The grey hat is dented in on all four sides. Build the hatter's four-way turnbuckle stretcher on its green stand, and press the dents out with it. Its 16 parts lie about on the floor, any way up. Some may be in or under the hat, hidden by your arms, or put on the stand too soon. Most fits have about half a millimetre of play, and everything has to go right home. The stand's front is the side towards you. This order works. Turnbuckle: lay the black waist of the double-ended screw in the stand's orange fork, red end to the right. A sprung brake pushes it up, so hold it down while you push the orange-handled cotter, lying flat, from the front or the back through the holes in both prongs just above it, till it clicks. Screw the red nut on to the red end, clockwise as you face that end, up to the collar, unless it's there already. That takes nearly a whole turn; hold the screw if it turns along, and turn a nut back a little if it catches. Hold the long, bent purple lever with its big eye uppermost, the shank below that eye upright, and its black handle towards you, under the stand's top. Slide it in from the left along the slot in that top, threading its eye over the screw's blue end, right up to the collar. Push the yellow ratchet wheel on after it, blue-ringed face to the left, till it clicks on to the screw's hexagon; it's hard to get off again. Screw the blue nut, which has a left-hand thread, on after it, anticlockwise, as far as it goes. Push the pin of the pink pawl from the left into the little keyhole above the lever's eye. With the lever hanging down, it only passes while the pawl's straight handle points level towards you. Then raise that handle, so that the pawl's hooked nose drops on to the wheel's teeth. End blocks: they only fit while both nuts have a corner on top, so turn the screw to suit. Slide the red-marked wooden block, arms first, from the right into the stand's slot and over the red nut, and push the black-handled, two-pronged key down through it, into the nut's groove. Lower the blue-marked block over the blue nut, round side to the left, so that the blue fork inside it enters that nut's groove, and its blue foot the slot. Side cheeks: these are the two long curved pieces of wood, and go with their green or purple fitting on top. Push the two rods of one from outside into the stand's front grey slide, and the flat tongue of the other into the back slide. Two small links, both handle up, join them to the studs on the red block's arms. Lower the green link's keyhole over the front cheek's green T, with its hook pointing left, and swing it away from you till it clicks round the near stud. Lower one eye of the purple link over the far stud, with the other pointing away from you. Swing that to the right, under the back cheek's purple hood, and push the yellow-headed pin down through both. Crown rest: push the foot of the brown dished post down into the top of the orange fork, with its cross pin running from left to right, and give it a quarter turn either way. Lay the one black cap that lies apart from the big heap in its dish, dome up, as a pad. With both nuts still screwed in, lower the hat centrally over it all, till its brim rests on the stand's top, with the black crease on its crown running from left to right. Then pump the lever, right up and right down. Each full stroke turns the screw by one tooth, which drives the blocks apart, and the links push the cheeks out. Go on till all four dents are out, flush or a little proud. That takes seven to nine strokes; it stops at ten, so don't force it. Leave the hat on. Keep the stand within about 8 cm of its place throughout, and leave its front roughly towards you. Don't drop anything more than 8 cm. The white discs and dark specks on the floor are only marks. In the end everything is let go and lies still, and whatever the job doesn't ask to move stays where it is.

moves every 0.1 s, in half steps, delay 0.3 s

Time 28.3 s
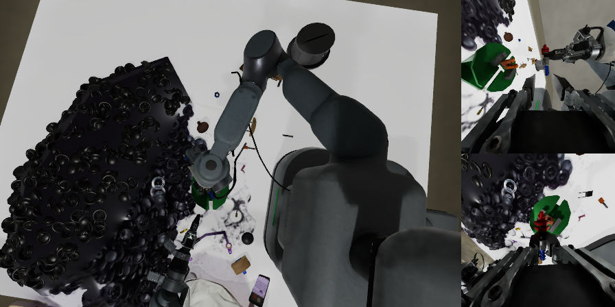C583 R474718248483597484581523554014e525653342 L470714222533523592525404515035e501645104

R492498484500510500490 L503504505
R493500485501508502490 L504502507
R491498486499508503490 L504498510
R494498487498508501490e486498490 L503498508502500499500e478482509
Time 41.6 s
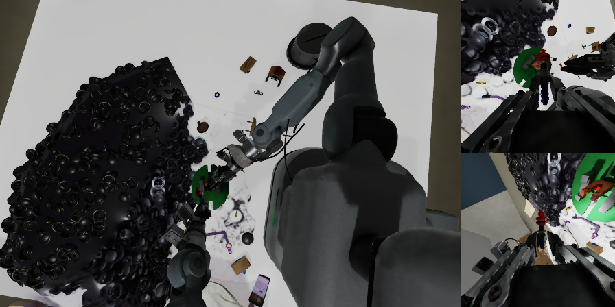C583 R477714244431537437552585492022e586650351 L473718235502587549569464562018e476599124

hold
R512522516508492495500
R522542531515482490500
R521552544521478489516
R520554547522480491516
R521552544522480491511
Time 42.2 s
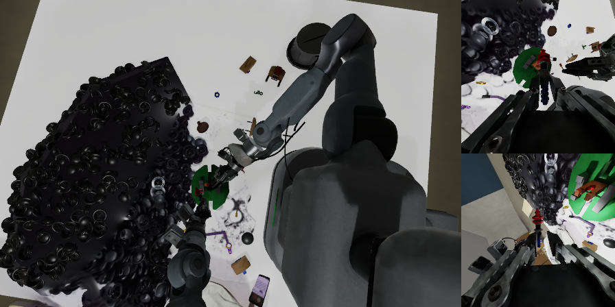C583 R480716245435540435555583497022e586648353 L473718235502587549569464562018e476599124

R523556544524478489500
R523554544524478489500
R523554544521480489500
R523554544521478489500
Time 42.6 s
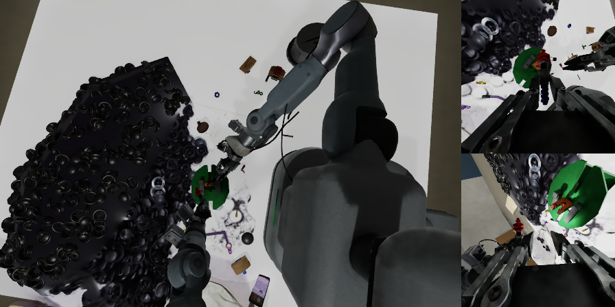C583 R485727253450555433560578519037e583641356 L473718235502587549569464562018e476599124

R524556546523478488500
R521554544522480491500e494520494
R521552541522480491500e493524493
R522552543521480489500
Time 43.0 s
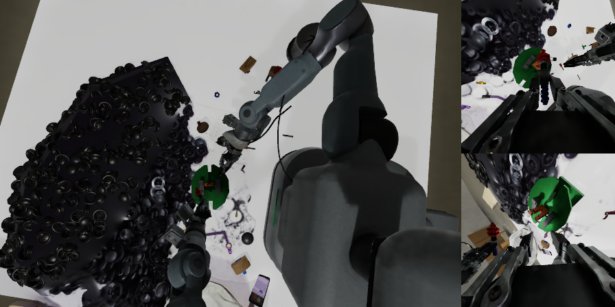C583 R491737261466569436561568541037e580641357 L473718235502587549569464562018e476599124

R521552544521478489500
R523554544521478489500
R522552543521480489500
R522552543521480489500
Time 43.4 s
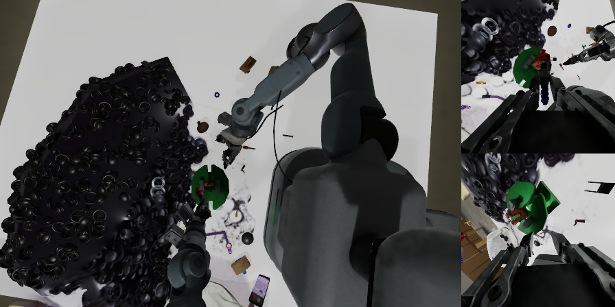C583 R497748269482580443557555560037e578645356 L473718235502587549569464562018e476599124

R522552543521478489500
R523554544521478489500e465518496
R524554542522480491500e462514496
R525554543524478489500
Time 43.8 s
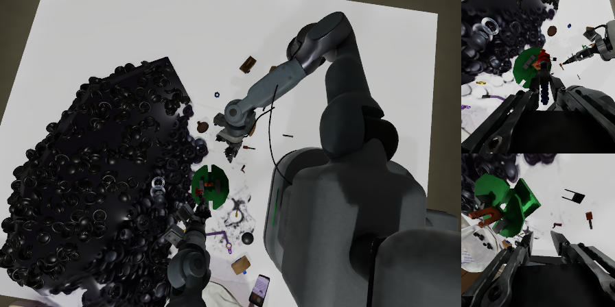C583 R502759278497589455550540576037e574650354 L473718235502587549569464562018e476599124

R527552539521478489500
R524552542521478489500
R525550543521480489500e455512493
R513530525512488493500e459496502
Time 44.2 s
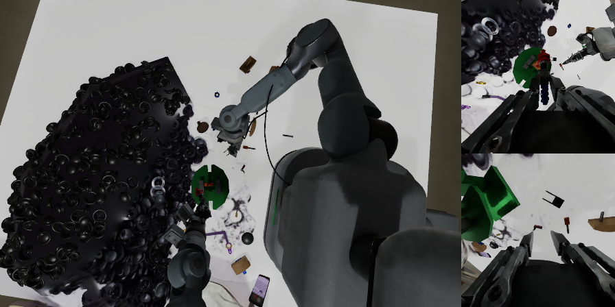C583 R508769286510595470539524589037e567655352 L473718235502587549569464562018e476599124

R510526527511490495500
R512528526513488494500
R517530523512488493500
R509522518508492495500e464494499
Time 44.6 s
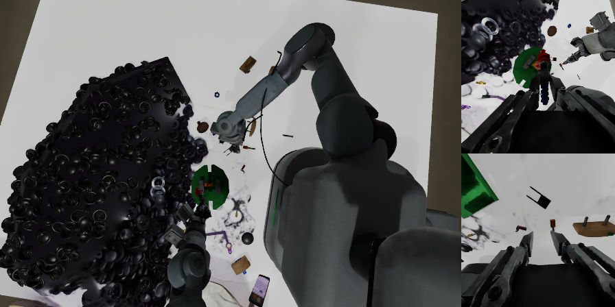C583 R512777292519597483529511595037e560657351 L473718235502587549569464562018e476599124

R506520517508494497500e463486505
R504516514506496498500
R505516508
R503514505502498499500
